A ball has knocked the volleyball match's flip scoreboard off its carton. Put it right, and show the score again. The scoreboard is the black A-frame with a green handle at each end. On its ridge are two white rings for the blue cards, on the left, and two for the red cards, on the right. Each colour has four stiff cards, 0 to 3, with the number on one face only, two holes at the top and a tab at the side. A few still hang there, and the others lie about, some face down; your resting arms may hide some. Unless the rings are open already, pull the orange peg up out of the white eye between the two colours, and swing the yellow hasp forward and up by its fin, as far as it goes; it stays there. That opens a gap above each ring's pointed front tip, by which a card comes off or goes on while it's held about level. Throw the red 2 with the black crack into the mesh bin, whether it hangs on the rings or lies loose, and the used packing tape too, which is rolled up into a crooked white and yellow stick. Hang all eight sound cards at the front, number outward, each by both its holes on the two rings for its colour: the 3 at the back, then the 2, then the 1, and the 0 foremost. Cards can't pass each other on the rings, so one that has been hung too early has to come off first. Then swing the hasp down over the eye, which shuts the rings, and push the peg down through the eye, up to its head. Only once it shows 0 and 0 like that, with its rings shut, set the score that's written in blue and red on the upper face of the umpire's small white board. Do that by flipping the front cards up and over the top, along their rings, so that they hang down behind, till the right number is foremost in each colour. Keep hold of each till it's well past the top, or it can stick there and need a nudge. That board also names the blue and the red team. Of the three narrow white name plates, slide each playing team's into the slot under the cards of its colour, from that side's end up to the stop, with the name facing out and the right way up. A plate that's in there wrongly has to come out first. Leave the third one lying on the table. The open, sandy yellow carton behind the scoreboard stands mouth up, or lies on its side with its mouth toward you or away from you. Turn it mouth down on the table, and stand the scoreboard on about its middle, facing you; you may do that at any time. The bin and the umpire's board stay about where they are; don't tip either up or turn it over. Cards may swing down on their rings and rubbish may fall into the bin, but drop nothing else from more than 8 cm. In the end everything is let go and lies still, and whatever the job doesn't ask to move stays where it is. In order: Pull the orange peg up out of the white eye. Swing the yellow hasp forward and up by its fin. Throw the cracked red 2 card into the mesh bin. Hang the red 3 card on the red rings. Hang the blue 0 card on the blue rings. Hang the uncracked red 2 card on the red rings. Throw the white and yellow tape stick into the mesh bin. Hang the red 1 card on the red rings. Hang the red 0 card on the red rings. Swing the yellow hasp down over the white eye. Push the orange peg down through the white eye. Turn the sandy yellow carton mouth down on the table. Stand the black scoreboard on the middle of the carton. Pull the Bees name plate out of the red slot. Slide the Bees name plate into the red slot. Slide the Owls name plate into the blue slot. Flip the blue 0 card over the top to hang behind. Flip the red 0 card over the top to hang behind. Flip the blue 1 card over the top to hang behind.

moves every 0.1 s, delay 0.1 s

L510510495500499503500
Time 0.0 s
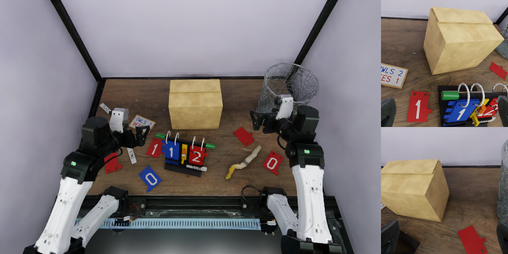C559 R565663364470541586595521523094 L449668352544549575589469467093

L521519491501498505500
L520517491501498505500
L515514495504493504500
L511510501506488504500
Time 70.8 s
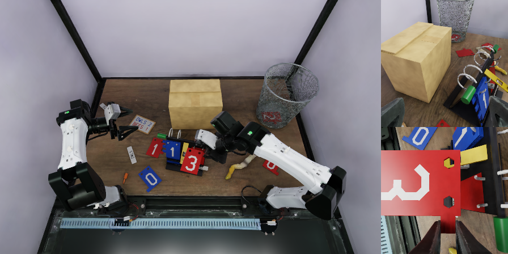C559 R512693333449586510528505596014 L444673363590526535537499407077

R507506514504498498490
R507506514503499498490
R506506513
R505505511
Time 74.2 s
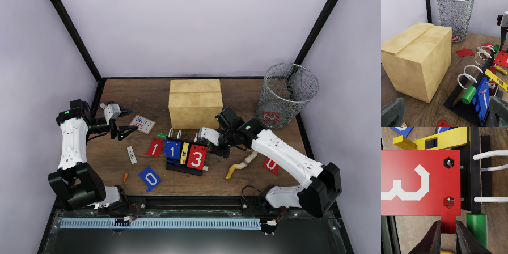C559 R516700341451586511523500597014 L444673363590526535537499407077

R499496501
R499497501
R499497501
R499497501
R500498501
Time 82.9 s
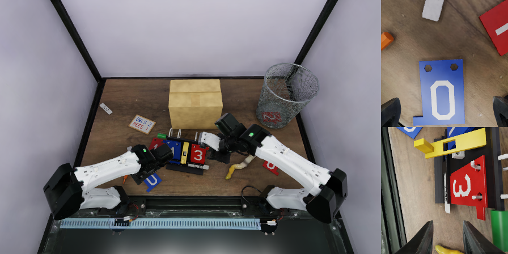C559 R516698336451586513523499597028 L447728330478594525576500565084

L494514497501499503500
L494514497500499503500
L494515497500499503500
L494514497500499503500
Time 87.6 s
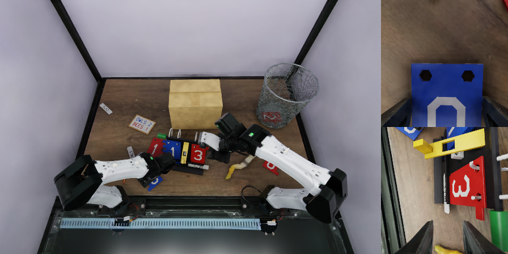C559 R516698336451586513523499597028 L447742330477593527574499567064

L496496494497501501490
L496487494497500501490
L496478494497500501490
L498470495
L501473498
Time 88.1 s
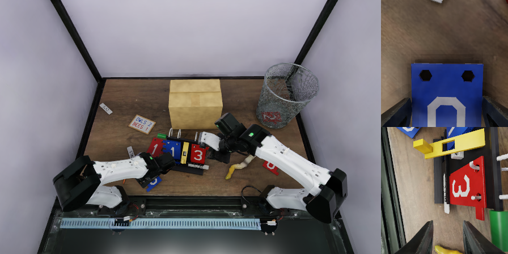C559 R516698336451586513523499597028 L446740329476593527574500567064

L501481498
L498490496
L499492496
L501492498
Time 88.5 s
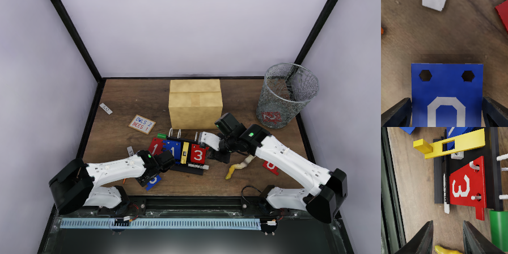C559 R516698336451586513523499597028 L446737329476593526574500567064

L502492499
L502493499
L502495500
L501498499
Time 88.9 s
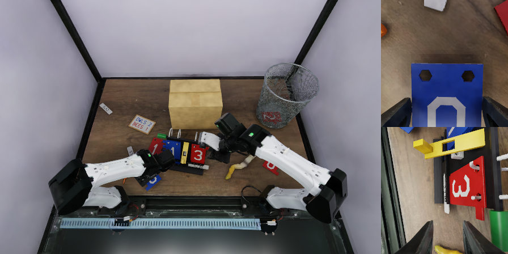C559 R516698336451586513523499597028 L447735328476594526574501567064

hold
hold
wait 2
R514497497499504499500 L504489499500505500490
R527493494499508497500 L508479498499510500490
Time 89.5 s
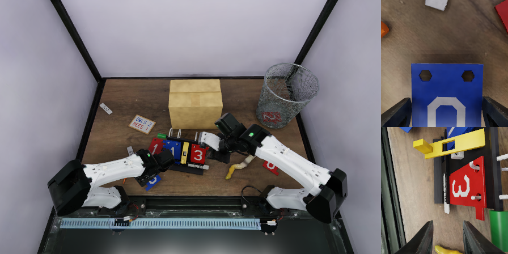C559 R516698336451586513523499597028 L447735328476594525574501567064

R541496498498512495500 L512469498499515499490
R550500504497516493500 L514467498498518500490
R547507507495516493500 L509473497497517501490
R541518513493514491500 L508478498497517503490
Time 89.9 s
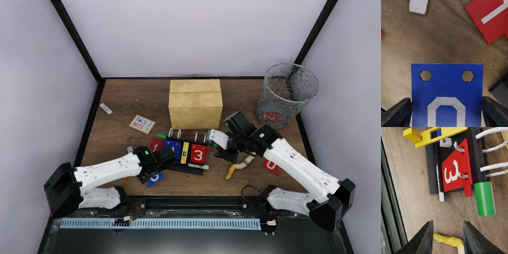C559 R526695338454587520536498593028 L452724329484594529583497556064

R536525517493512491500 L508481499497517503490
R535531522493512491500 L511480501498518502490
R526528516494509493500 L510485501498514502490
R524529517494508493513 L510486501498514502490
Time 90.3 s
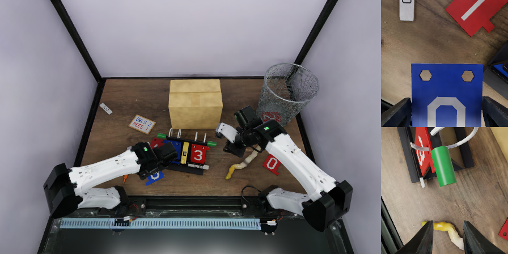C559 R536700345463591520548500588028 L455718330487595529590499543064

R522528521495509494513 L511486501498515502490
R526532529495511494508 L514483503498517502490
R522528523496509495500 L512487503499514502490
R521528523496509495522 L512487503499514502490
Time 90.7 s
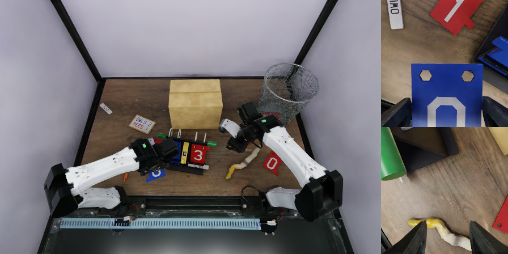C559 R541707353469593520556501583040 L459712331491595530595499531064

R521528523497509495522 L512487502499515502490
R525531528496511495513 L515483503499517502490
R522526522496509495500 L513487503499514502490
R522525523497509495519 L513488503499515502490
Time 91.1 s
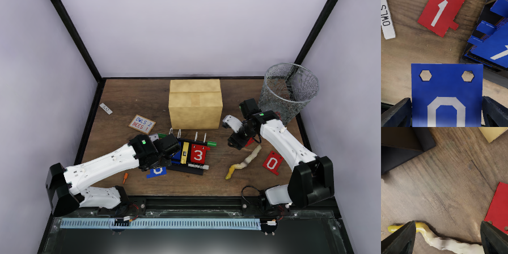C559 R547715361474595519563502577062 L462706333495595532598499518064

R522524525498509495519 L513488503500515502490
R526525531498511495511 L516484504500517502490
R522519527499509496500 L514487504500514501490
R522517529499510496506 L514487504500514501490
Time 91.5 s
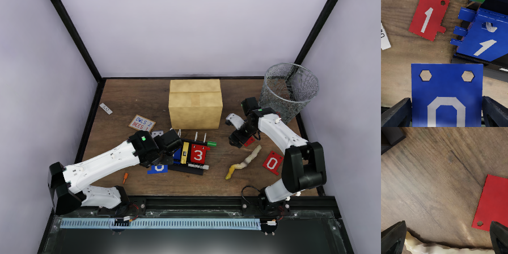C559 R552723368480597516570502572080 L466701334499595533600499505064

R522517530500510496507 L514488504500515502490
R524520533499512496505 L516485505501516502490
R522519526498511497500 L515488505501513501490
R520516522498510497500 L514493508501512501490
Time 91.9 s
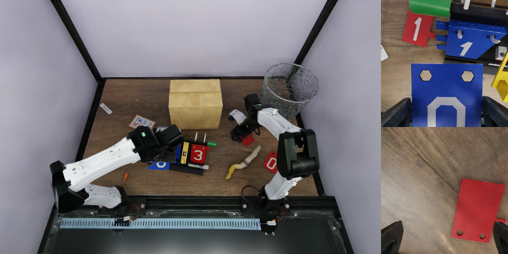C559 R557728376484597516574501567087 L469696336502594533600500494064

R518512519499510497500 L513496511500510501490
R517511518499510497500 L513497514500509501490
R516511515499509497500 L513498514500508500490
R513508510499508498500 L509499512501505500490
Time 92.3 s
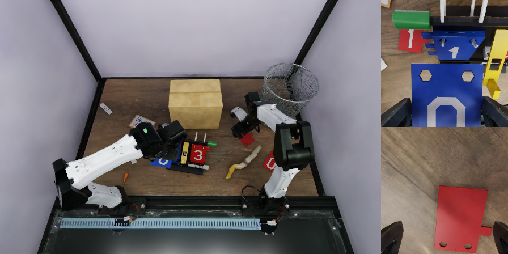C559 R560732382487598516577500563087 L472694338504594533599502484064

R511504505499506499500 L509501512501504499490
R509501502499506499500 L509502513
R507500500499505499500 L509503515
R507501499499505499500 L510503516
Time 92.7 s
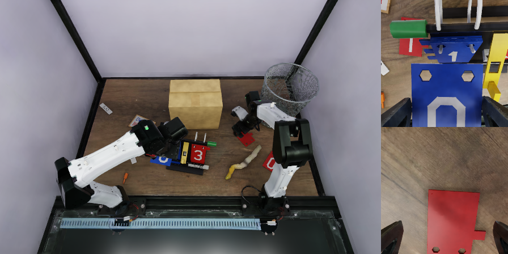C559 R562733384488598517579499561087 L472694339503595532598503480064

R506501499498505500500 L512503517502501497490
R506501498498504500500 L513502517502501496490
R504501498499503500500 L512502516502500496490
R502501497 L511501513502500496490
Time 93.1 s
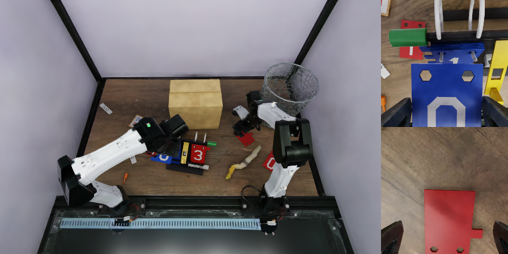C559 R563733384489598517581499558087 L473695342503595531598504479064

R500501497 L510500510502500496490
R500501497 L510500509503500496490
R500501497 L510500509503500497490
R500501497 L510500509503500497490
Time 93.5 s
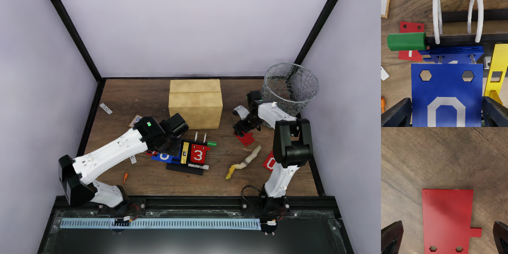C559 R564733384489598517582499558087 L473695343504595531598503479064

R500501497 L508500507502500497490
R500501497 L505500506
R500501497 L503499503
R500501498
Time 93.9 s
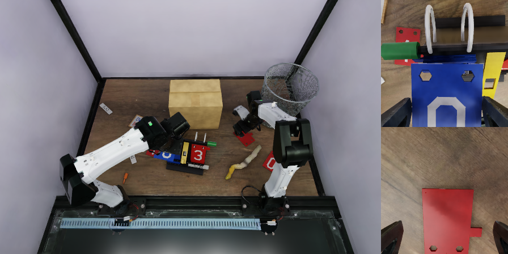C559 R564733384489598517582499558087 L476695345506594533598501479064

R500501498
R500501498
R500501498
R500501498
hold
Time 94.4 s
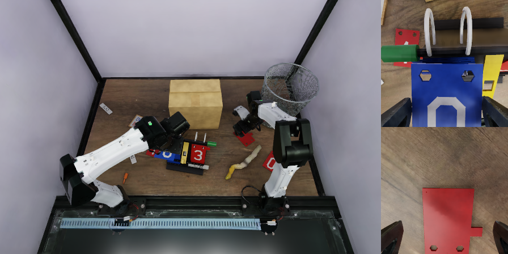C559 R564734384489598517582499558087 L476695345507594534598501479064

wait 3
L500503498500499500490
L500506498500498500490
L500506498
L500509498500497500490
L500512496500496500490
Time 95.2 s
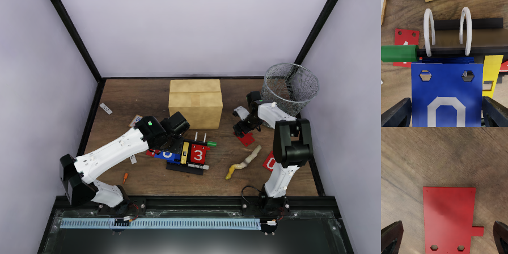C559 R564734384489598516582499558087 L476695345507594534598500479064

L500512496500496500490
L499511496
L499507498
L498507498
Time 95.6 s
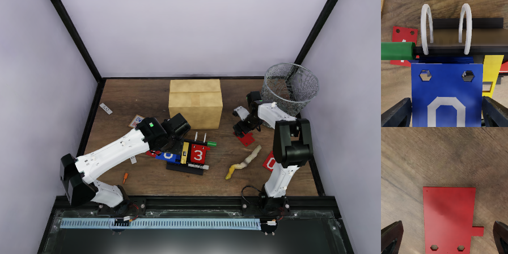C559 R564734384489598516582499558087 L477697345507594534598499482064

L497507498
L497507498
L497505498
hold
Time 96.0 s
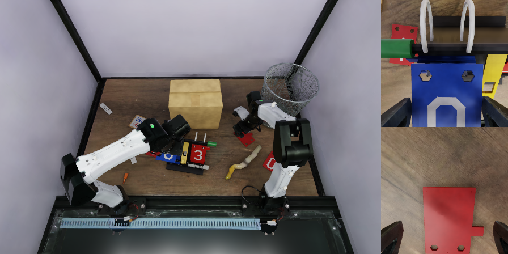C559 R564734384489598516582499558087 L476699344506594533598500483064

hold
L499498501
L499498501
L499498500
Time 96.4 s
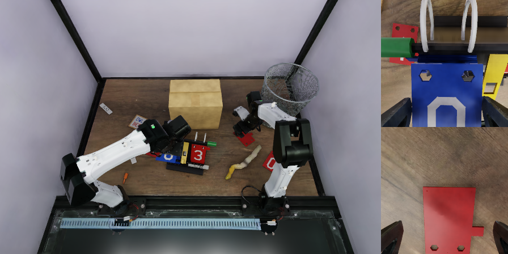C559 R564734384489598516582499558087 L476699344505594533599500483064

L499498500
hold
hold
hold
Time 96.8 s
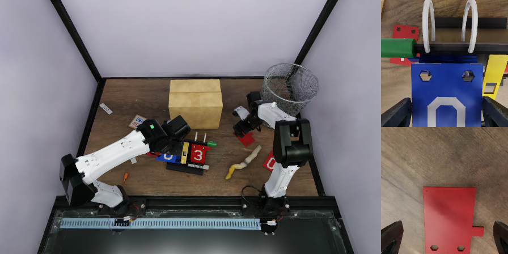C559 R564734384489598516582499558087 L476698344506594534599500483064

hold
L500501499
L500502499
L500504499
L500505499
L501507499
L502507500
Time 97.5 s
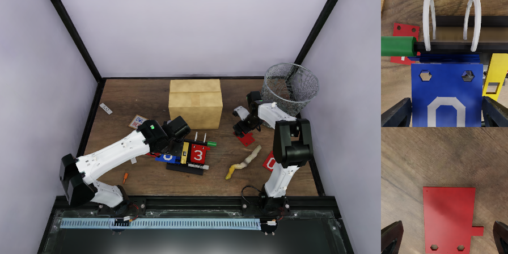C559 R564734384489598516582499558087 L476699344505594534599501483064

L502507500
L502507501
L502505501
L502502501
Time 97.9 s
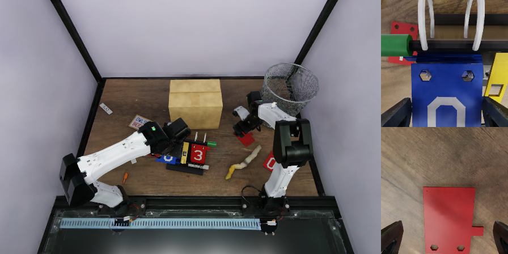C559 R564734384489598516582499558087 L476702344505594534599501483064

hold
hold
L501500500500500499514
L501500500500500499514
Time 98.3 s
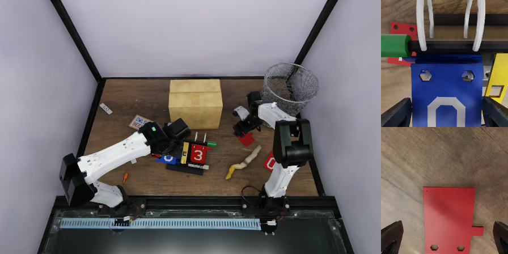C559 R564734384489598516582499558087 L476702344505594534599500483064

L501500500500500499513
hold
hold
hold
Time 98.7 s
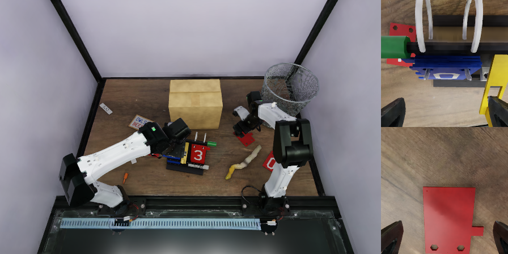C559 R564734384489598516582499558087 L476702344506594534599500483076

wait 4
R500506501
R500512501
R500512501
R500514502
R500515504501501501500
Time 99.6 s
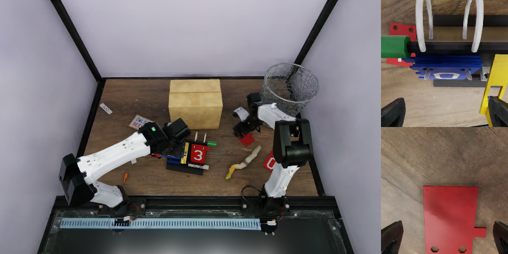C559 R564735383489598517582499558087 L476702344506594534599500483076

R500516504
R500517503
R500517504
R500519503
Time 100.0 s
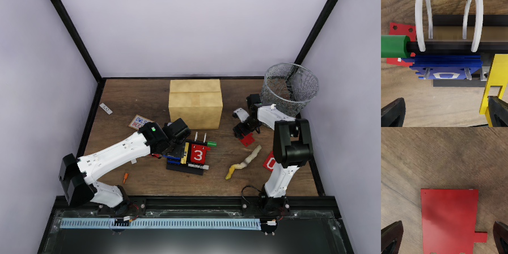C559 R564737383489598519582498558087 L476702344506594534599500483076

R500521501
R500519501
R500515501
R500512502
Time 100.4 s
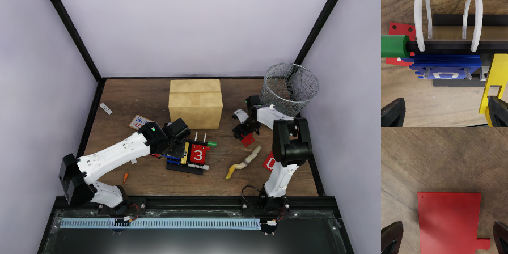C559 R564740384489598519582498558087 L476702344506594534599500483076

R500511501
R500511500
R500511500
R500510499
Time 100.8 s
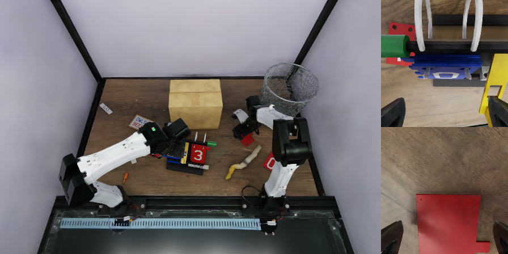C559 R564741384489598518582498558087 L476702344506594534599500483076

R500506500
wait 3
R501502501
R501504501
R501504501501501501460
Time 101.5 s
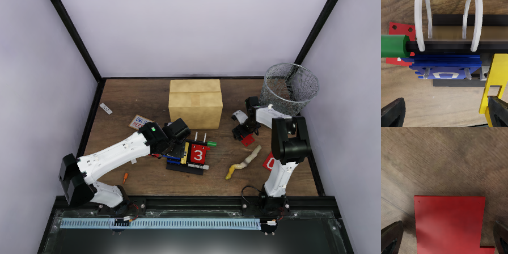C559 R564742384489598517582499558087 L476702344506594534599500483076

R501503501501501501460
R500503499500501501460
R500503498499500501460
R500503498499500501460
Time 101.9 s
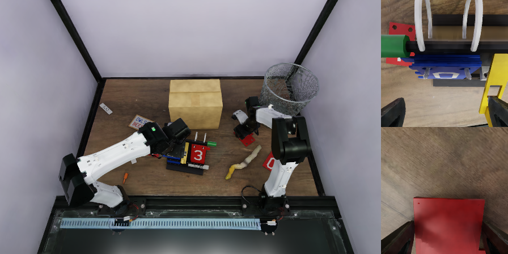C559 R564742384489598519582498557064 L476702344506594534599500483076

R500503498499500501460
R500494498
R500486498
R500477498
R500469498
R499469500
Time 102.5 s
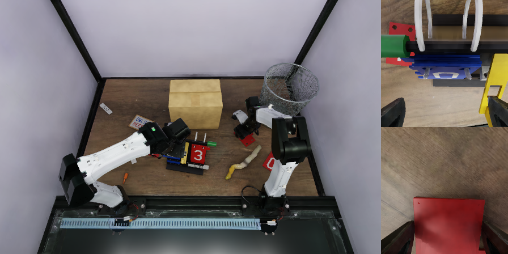C559 R564742383489598515582500557064 L476702344506594534599500483076

R499470504
R499474506504500501490
R499477506504500501490
R499478507504500501490
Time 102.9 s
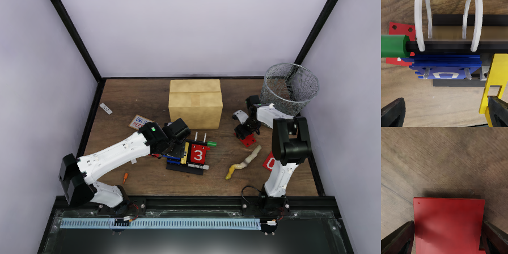C559 R564740382489598514582501557064 L476702344506594534599500483076

R499478508504500501490
R499480508504500500490
R500486506503500500490
R500495501
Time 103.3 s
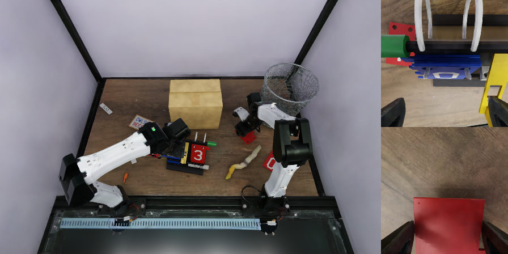C559 R564735384489598517582499557064 L476702344506594534599500483076

R501502498
R501503499
R500503500
R500503500
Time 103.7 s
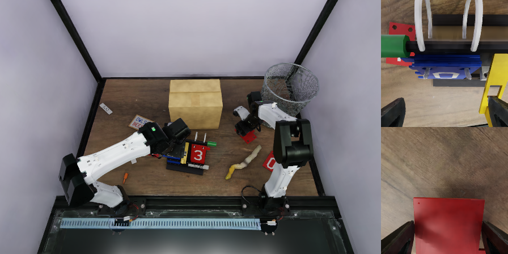C559 R564734384489598518582499557064 L476702344506594534599500483076

R500503500
R500502500
R500502500
R500502500
R500502500
R500502500
R500502500
R500502500
R501502500
R501502500
R500502500
R500502500
R495495498504498502490 L497493492
R489488495508495504490 L494486484499499499500
R480477490513491507490 L492477478497497495500
R472464488518487510490 L492470475495494491500
R466454491523484511490 L496468482492491486500
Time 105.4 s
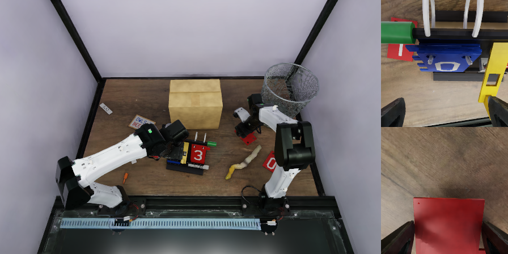C559 R562732381485596524581498559064 L474698339509594533599496485076

R463453492524481512490 L500469489489489482500
R462457490523480512490 L504475498487488480500
R463460489523480512490 L505480506486487479500
R463461488523479511490 L509481510486488478506
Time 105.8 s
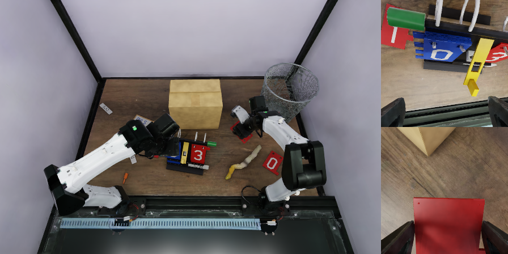C559 R553719378471587541572491569064 L474690339522594526597477499076

R462459488523479511490 L512480512487490476506
R462458489524479511490 L516477515489491474510
R462458489524479511490 L518477517490492473507
R463459488524478510490 L521475519491492472509
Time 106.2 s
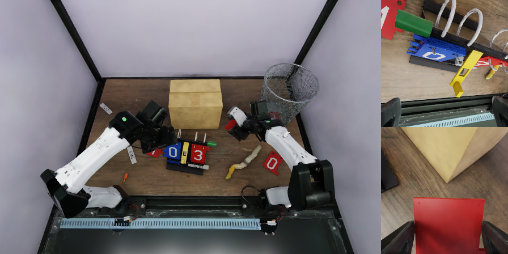C559 R545710375459576550563484576064 L473688342535592520591462515085

R464458488524478510490 L522473521491493471505
R464458487525478510490 L523472523492494470500
R464458485525478510490 L523472525492495470500
R464457484526478510490 L523472526492496470500
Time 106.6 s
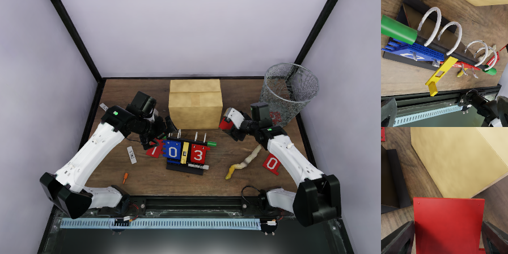C559 R537699372444561556552473581064 L476683347553583516578444530092

R464456485526478510490 L522471527493496469500
R464455485526479510490 L522469528494497468500
R465456484527479509490 L521468528495498468500
R465455483527479509490 L521470529494500468500
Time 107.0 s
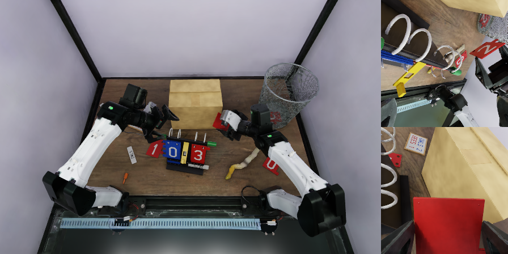C559 R526688368428542555539459582064 L480676355574565517555427541092

R467455482528479509490 L520473529494502468500
R467454482528480509490 L520473530494503468500
R468455480528480509490 L520471530496505468500
R469455479528480509490 L524473526498506473500
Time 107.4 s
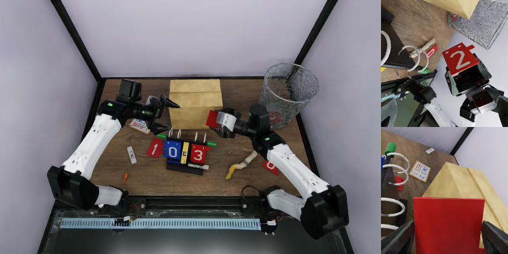C559 R519678366418528551530446578064 L483671363586548515536420548092

R470455479529480509490 L527477523500506477500
R471458481528481509490 L528485516501505484500
R472464484526483508490 L526491510502505489500
R477470487523486507490 L523494505502505493500
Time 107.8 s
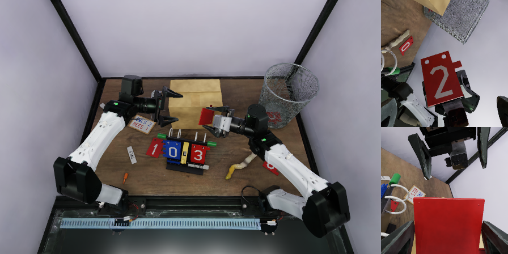C559 R510668361409511540523432570064 L489667369594532514521416550092

R480473489522488507490 L516495503502504495500
R482475491521489507490 L510498503501503497500
R482478492520490506490 L507500502501503498500
R484480493518491505490 L506502501501503498500
